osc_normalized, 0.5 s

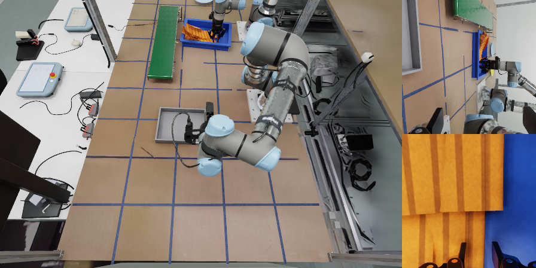R 309 -227 22, 0 0 -100, -97 -24 0, 32. L 407 640 311, -1 -94 -34, 0 -34 94, 88. Camera 469 1155 1027, -4 -49 -87, -100 1 4

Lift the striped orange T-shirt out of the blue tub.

[0.007, 0.005, -0.025, 0.000, 0.000, 0.000, 0.29, 0.000, 0.000, 0.000, 0.000, 0.000, 0.000, -1.00]
